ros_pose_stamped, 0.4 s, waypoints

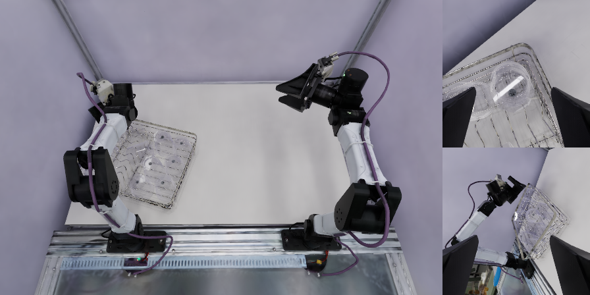R 363 -181 370, 55 83 -7, 31 -29 -91, 90. L 427 419 174, 51 68 -52, 76 -64 -9, 90. Camera -177 5 960, 51 0 -86, -1 -100 -1
right_pose: {position: {x: 0.3630, y: -0.1814, z: 0.3700}, orientation: {x: -0.731, y: 0.054, z: -0.330, w: 0.595}}
right_gripper: {position: 0.0898}
left_pose: {position: {x: 0.4273, y: 0.4190, z: 0.1737}, orientation: {x: -0.800, y: -0.349, z: -0.424, w: 0.242}}
left_gripper: {position: 0.0898}

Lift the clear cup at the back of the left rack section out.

left_pose: {position: {x: 0.4294, y: 0.4238, z: 0.1451}, orientation: {x: -0.813, y: -0.343, z: -0.395, w: 0.255}}
